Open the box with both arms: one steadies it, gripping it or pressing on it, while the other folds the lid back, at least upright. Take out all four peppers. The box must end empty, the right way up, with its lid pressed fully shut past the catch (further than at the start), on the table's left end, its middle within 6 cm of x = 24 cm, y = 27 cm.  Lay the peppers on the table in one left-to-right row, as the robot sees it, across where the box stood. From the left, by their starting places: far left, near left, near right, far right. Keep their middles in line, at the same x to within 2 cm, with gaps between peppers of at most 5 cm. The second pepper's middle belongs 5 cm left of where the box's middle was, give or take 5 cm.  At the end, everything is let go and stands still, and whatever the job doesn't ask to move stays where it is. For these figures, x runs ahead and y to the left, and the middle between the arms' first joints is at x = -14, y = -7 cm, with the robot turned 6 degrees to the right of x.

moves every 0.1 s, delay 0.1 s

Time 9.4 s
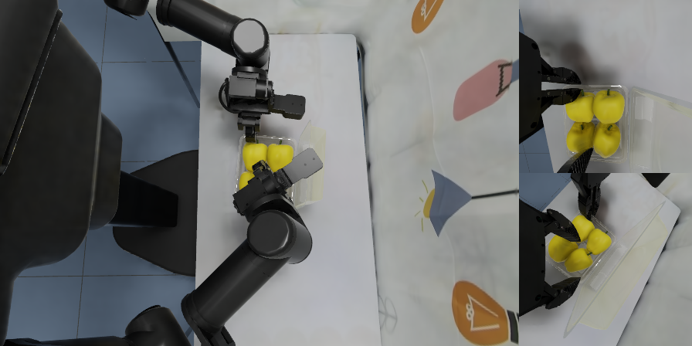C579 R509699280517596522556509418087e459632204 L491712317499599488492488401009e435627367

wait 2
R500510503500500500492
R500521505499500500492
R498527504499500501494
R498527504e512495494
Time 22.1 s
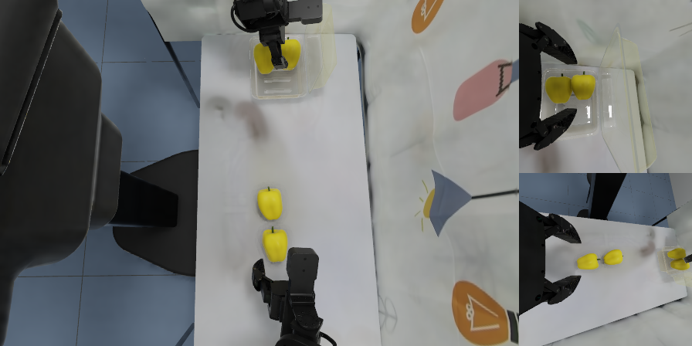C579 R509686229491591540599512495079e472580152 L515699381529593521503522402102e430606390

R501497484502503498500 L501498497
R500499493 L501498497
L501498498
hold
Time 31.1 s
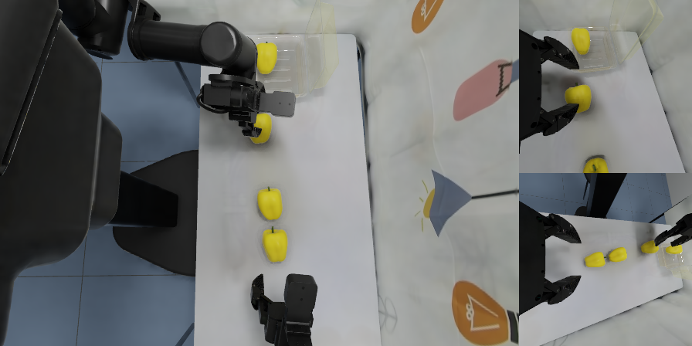C579 R510685223495590543599510492079e464577148 L498699333525595519483524404083e421630353

L511496561492533510500
L507497556489537511500e546392597
L507496562487542513500e542385580
L505495567487545514500e533396560
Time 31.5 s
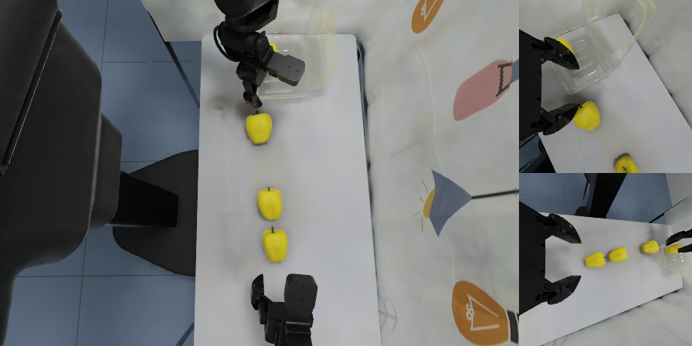C579 R510685223495590543599510492079e464577148 L502699348520598500451510414083e434610387

L497494563490540514500e521416542
L492494573490544516500e514432529
L487493562493535514500e507452519
L486494568493539516500e506472510
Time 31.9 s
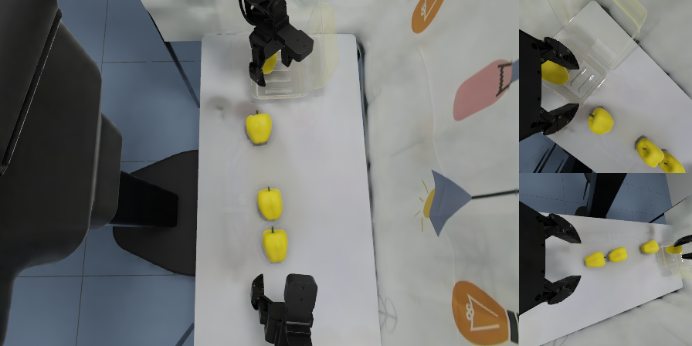C579 R510685223495590543599510492079e464577148 L506699360509598481423495436083e442591398

L492497569491540516500e510497500
L497500559492533513500
L499501548494524509500
L503501524497510503500
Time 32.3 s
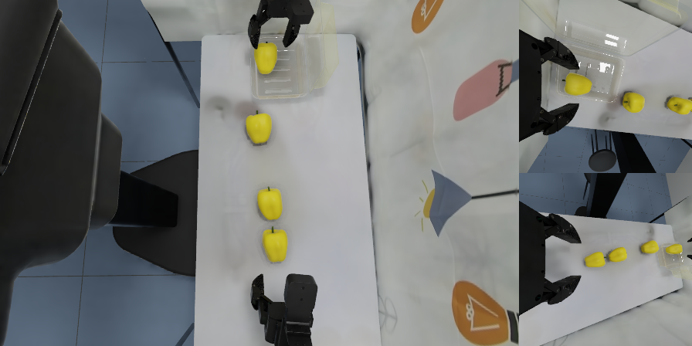C579 R510685223495590543599510492079e464577148 L503698381480594472405474481083e445588399

L504500507
hold
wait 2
L498508497500500501500
L496516495501501502500
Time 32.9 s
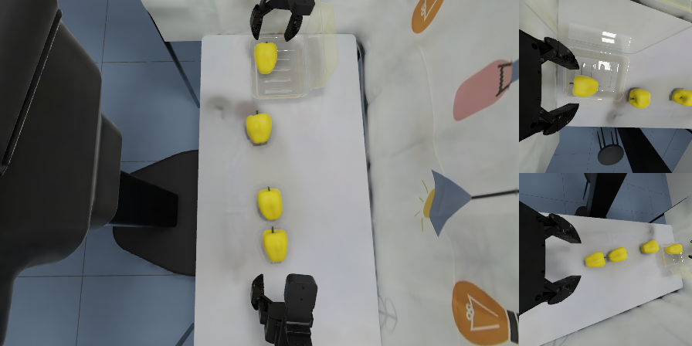C579 R510685223495590543599510492079e464577148 L504698385477593472405472486083e447591397

L493523492500502503500
L493525491500501503500
L493522493
L495519494
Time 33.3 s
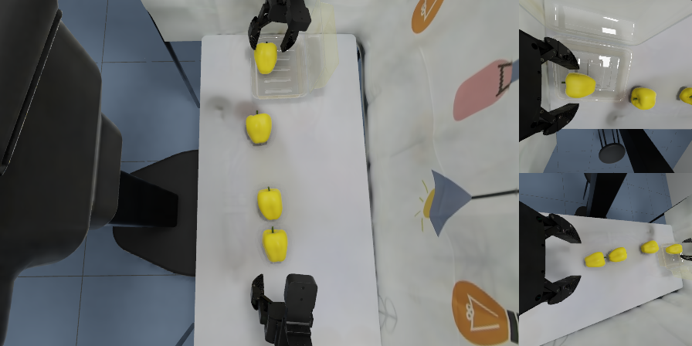C579 R510685223495590543599510492079e464577148 L501707382473592472406469488083e449596394

L496514498
L495511497
L497506499500500500460
L498503500500500500460
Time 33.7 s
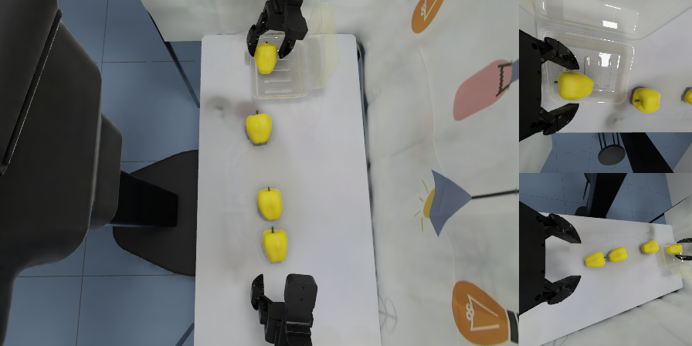C579 R510685223495590543599510492079e464577148 L500712380473592472406469488080e450599393

L499501501500500500460
L499501501500500500467
L499492501501500500467
L499484501501500500467
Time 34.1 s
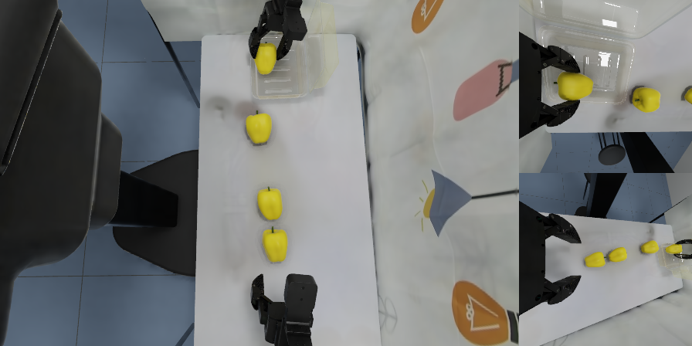C579 R510685223495590543599510492079e464577148 L500711381473592472406469488067e450598393

L501466498
L501453497
L502452491
L501459482
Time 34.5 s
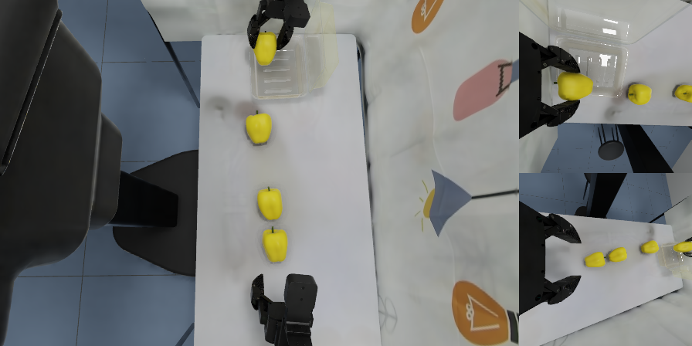C579 R510685223495590543599510492079e464577148 L500698381473593473406469487067e447590398

L499474459
L499486444
L498494430
L499497428
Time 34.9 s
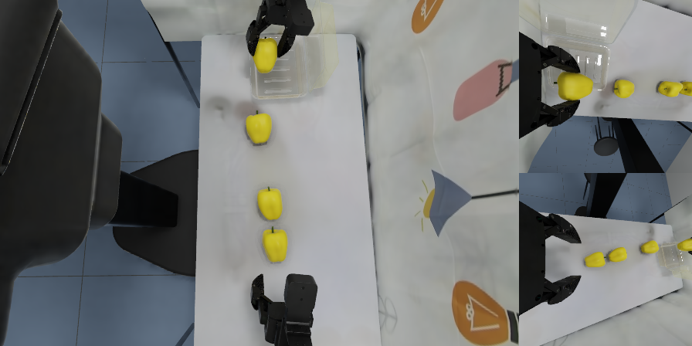C579 R510685223495590543599510492079e464577148 L500689365473593474406468486067e446587399

L499498426e509535482
L499497427e511539477
L498497426498500500490
L497498427
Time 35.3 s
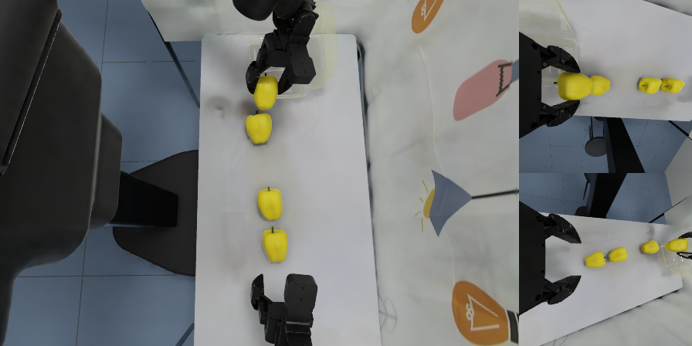C579 R510685223495590543599510492079e464577148 L500689338473593474406469486067e451600392

L498497427
L498497428
L498503435
L498508443
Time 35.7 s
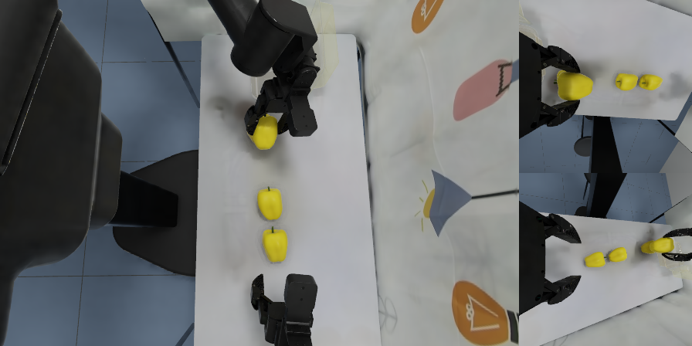C579 R510685223495590543599510492079e464577148 L500689310473592473406469486067e460612378

L499521467
L500530485
L499530498
L498524499
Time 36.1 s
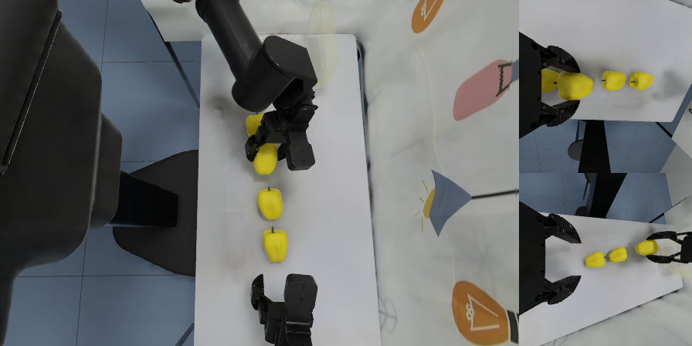C579 R510685223495590543599510492079e464577148 L500697298473592473406469487067e464619368

L499513501
L499504500
hold
hold
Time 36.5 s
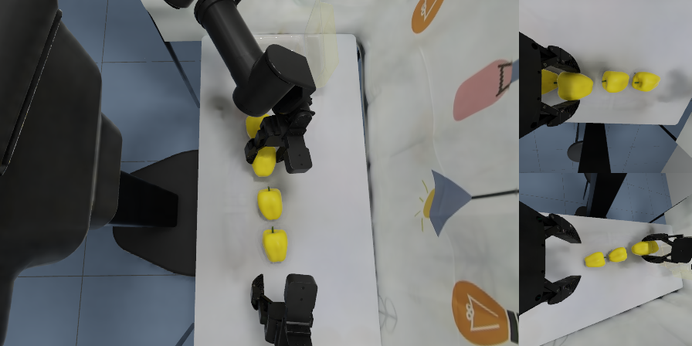C579 R510685223495590543599510492079e464577148 L499702298473592473406469487067e462620366

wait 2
L501508500
L502516500499502500490
L501521500
L501523501500502500490
L499518500
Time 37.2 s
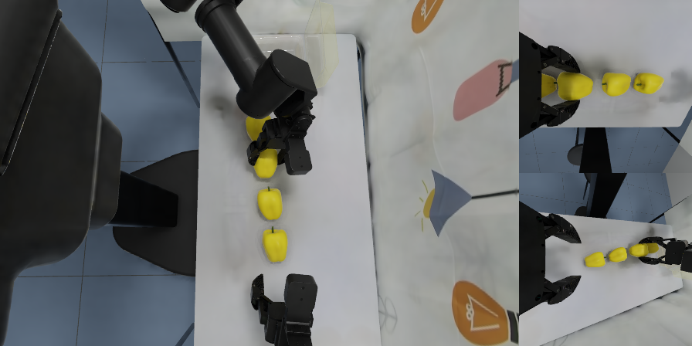C579 R510685223495590543599510492079e464577148 L501708297473592472405469489067e462621365

L498512501
L498505500501500500518
L499502500501500500518
L499500500500500500516
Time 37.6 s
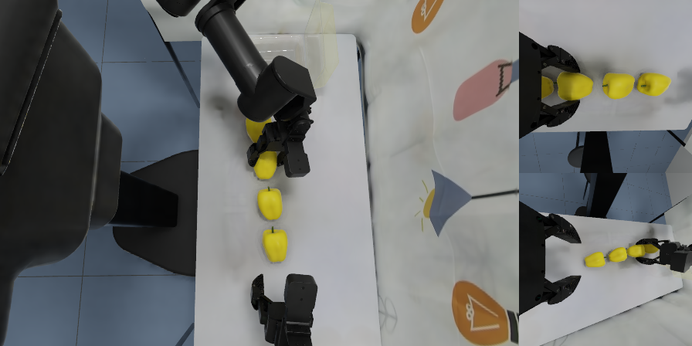C579 R510685223495590543599510492079e464577148 L500712297473592473405469490072e462622363

L500499500500500500507
L500491500
L500484500
L502469500
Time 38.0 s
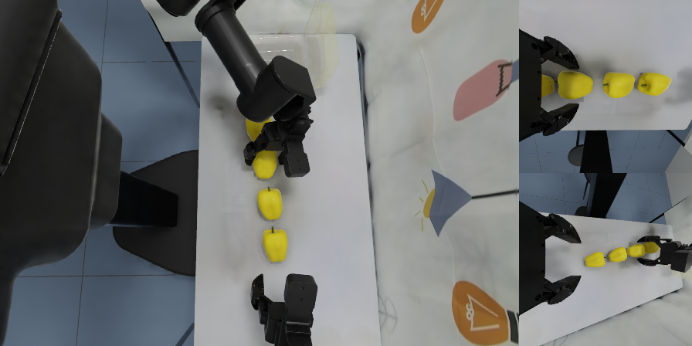C579 R510685223495590543599510492079e464577148 L500710298472592474406469489084e462622364

L503459500
L516458506499501497460
L526464513499500496460
L543473526500499494460
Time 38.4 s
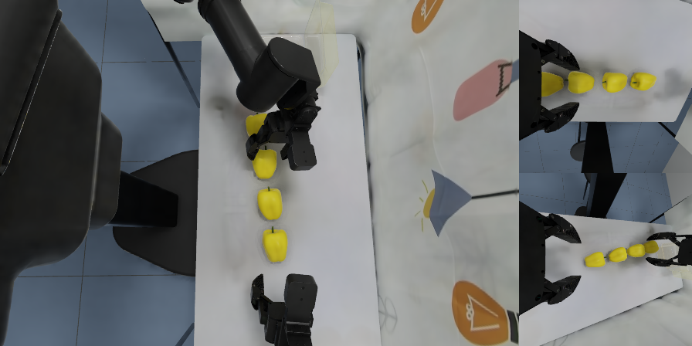C579 R510685223495590543599510492079e464577148 L503696300473593473405470489069e465617369

L553479531500499493460
L558483537501499493460
L558484538501499493464
L558484538501498493478
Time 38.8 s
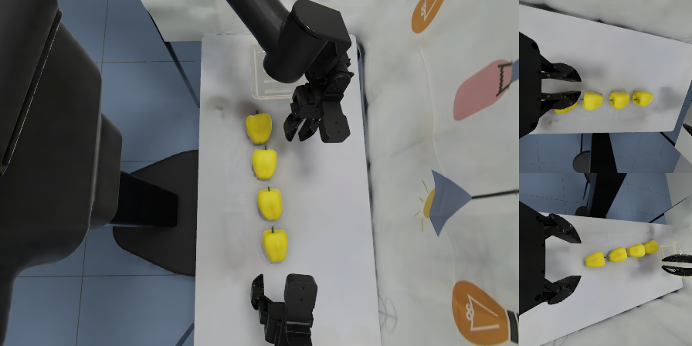C579 R510685223495590543599510492079e464577148 L523688312482595473403478489015e470611373

L558483538501498493493
L558483538501498493500
L558483538501498493500
L552485541501498494500
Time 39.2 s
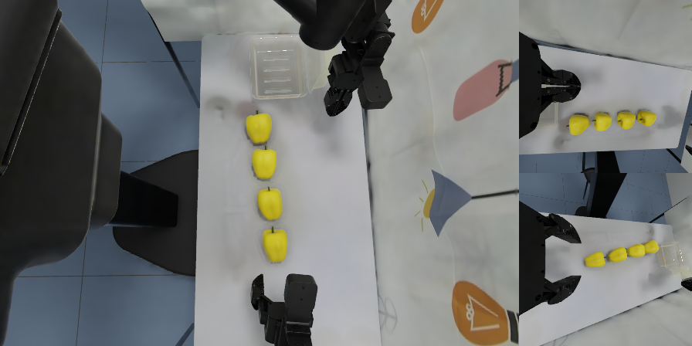C579 R510685223495590543599510492079e464577148 L545682327492596474401488488000e475605375

L546486542500498494500
L529490550500498496500
L515494557
L501497561
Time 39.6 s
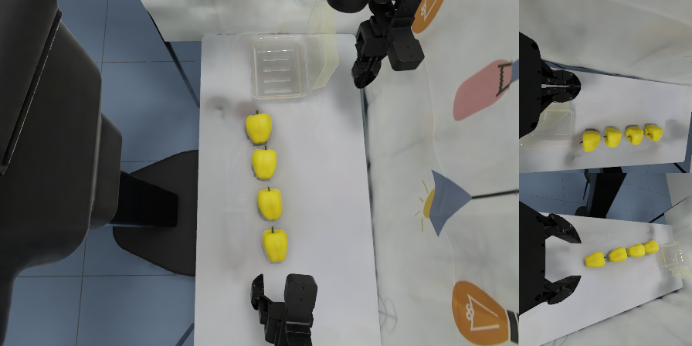C579 R510685223495590543599510492079e464577148 L560678344499597474401495487000e478600377

L494497560
L478495544
L464493528
L455491511500497500500
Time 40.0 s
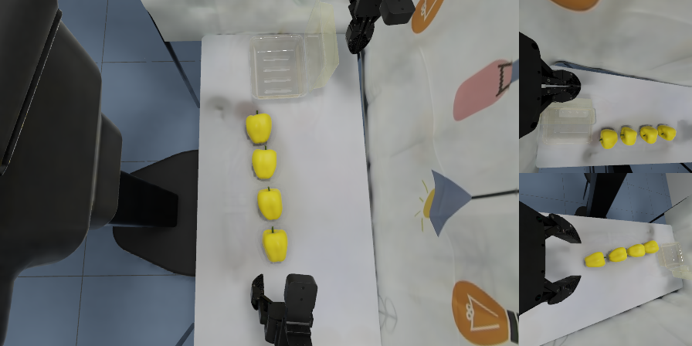C579 R510685223495590543599510492079e464577148 L554676365499597475401495485000e471595385

L452491506500492500500e454489529
L448496502500484501500e454488525
L448501500499477501500
L448509500500475502500
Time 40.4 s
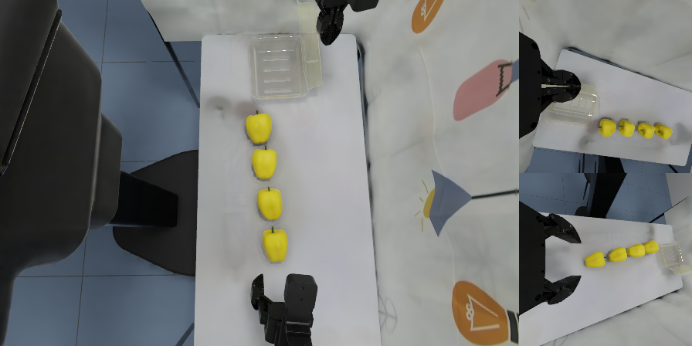C579 R510685223495590543599510492079e464577148 L536674368504597475406495466000e453590396

L449514501500475502500
L451521500500480502500
L455525503500486502500
L459527502500493502500
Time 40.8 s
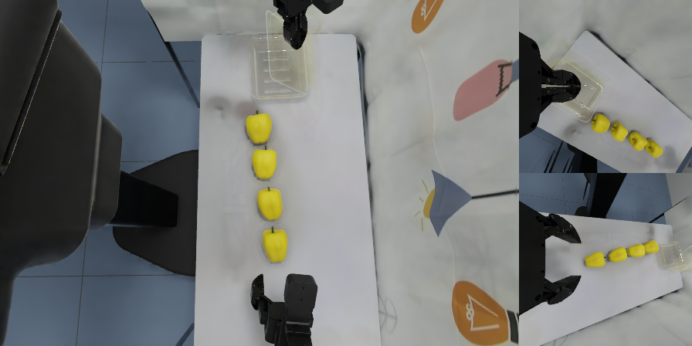C579 R510685223495590543599510492079e464577148 L518680368512597477422494437000e441582401

L463527502
L472520500
L480514500
L491506500
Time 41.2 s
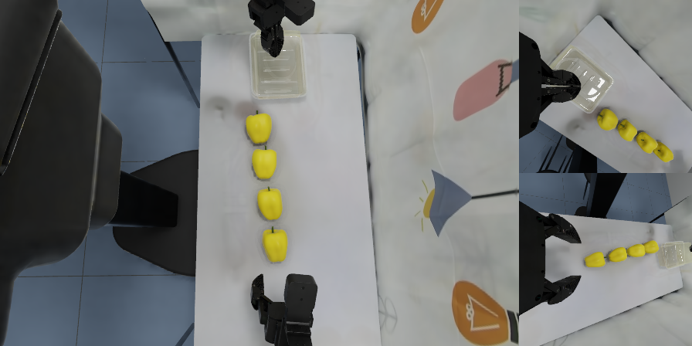C579 R510685223495590543599510492079e464577148 L506689369511597477425493434000e437577403

L496502499
hold
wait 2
L500502500
L500505500
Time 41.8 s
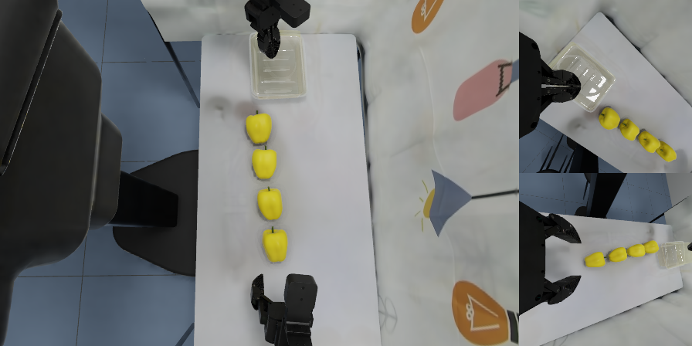C579 R510685223495590543599510492079e464577148 L504690369511597477425493434000e437576403

L500505499
L500506501
L500507501
L499506501
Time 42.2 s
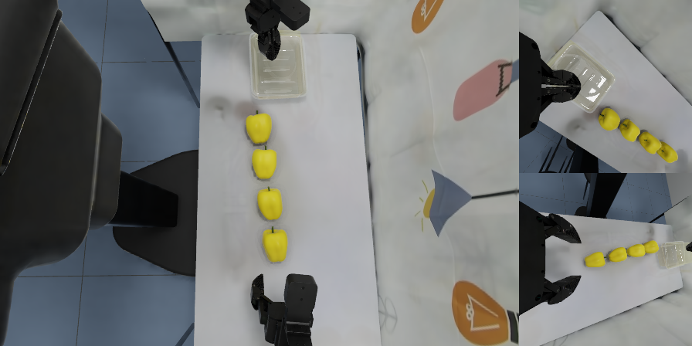C579 R510685223495590543599510492079e464577148 L504692368511597477425493435000e436579403

L499506501
L500507502
L499506501
L500506501
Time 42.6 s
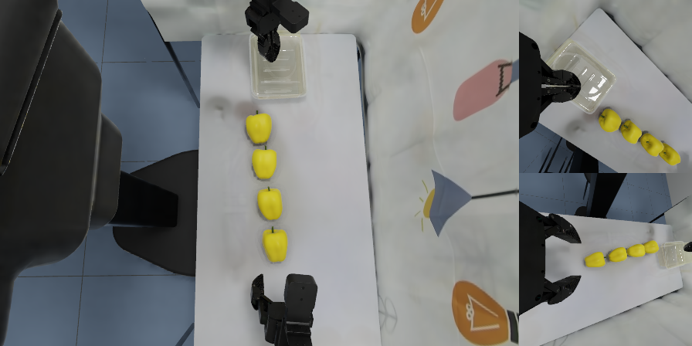C579 R510685223495590543599510492079e464577148 L504695368511597477425493434000e436581402

L500507501
L499506501
L499506501
L500507501
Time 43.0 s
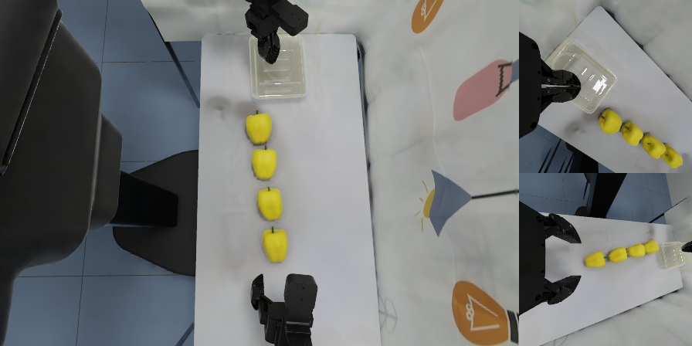C579 R510685223495590543599510492079e464577148 L504697369511597477425493434000e435583401

L499506500
L500503501
L500500500
hold
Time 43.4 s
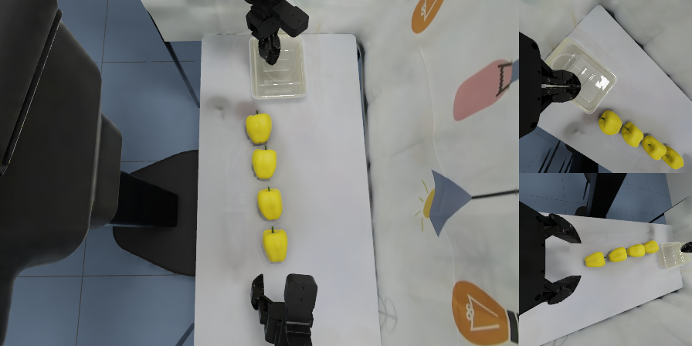C579 R510685223495590543599510492079e464577148 L505698368511597477425493434000e435585401

hold
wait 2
L499494500
L499487500
L497476497501501499540
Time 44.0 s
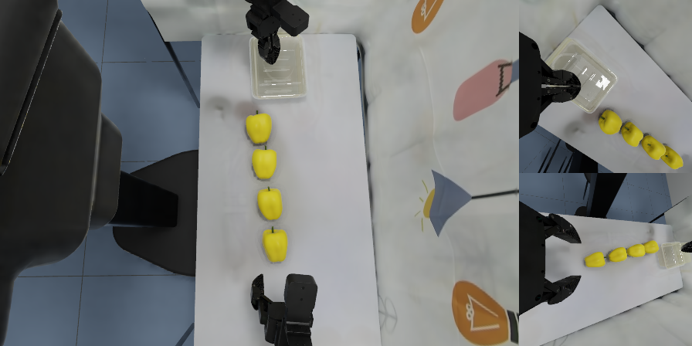C579 R510685223495590543599510492079e464577148 L504696369511597477425493434000e436582402

L494470495501501499540
L483472488505501501540
L474478485509501502535
L473485481507501502523
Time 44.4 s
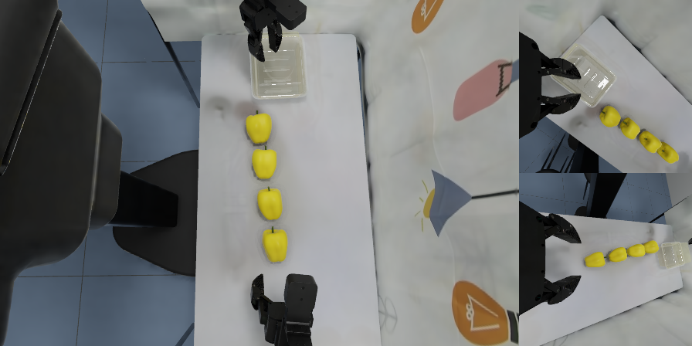C579 R510685223495590543599510492079e464577148 L500686366511598483426497433042e439570404

L480490485506501501514
L490495491503501500505
L499497493
L502498499
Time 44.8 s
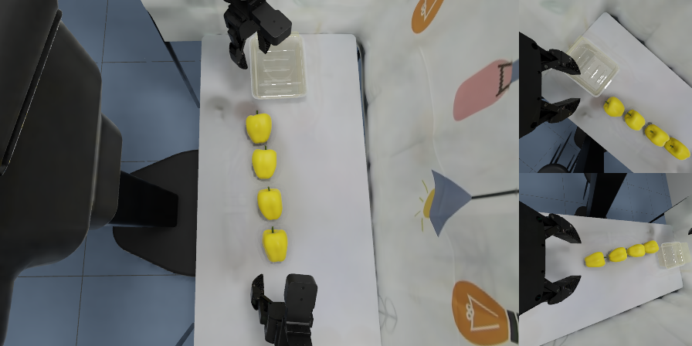C579 R510685223495590543599510492079e464577148 L493683362509599490426500433059e440567404

hold
hold
hold
hold
hold
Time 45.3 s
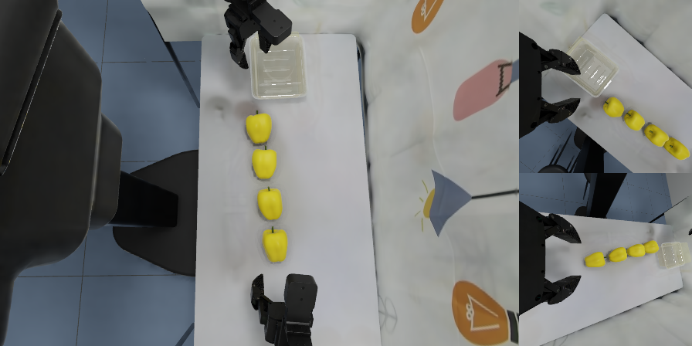C579 R510685223495590543599510492079e464577148 L493683362510599490425500433059e440566404

hold
hold
hold
hold
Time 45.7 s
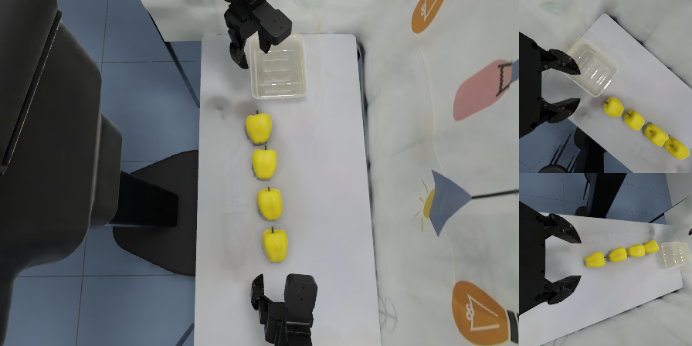C579 R510685223495590543599510492079e464577148 L493683362510599490425500433059e440566404

hold
hold
hold
hold
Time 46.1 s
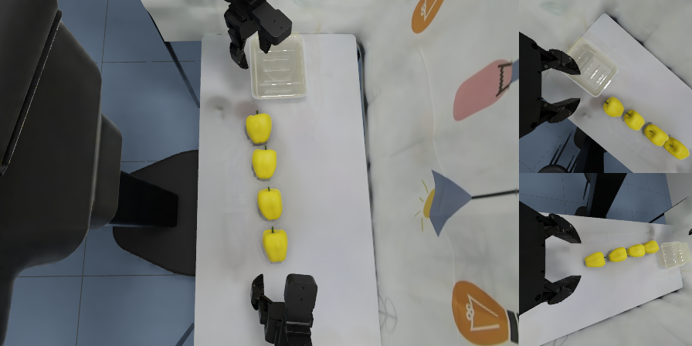C579 R510685223495590543599510492079e464577148 L493683362510599490425500433059e440566404

hold
hold
hold
hold
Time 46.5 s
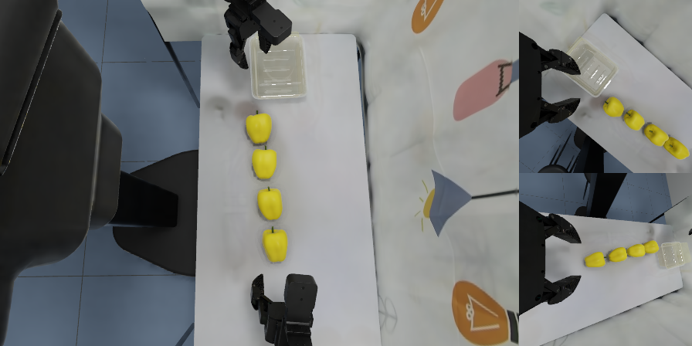C579 R510685223495590543599510492079e464577148 L493683362510599490425500433059e440566404

done
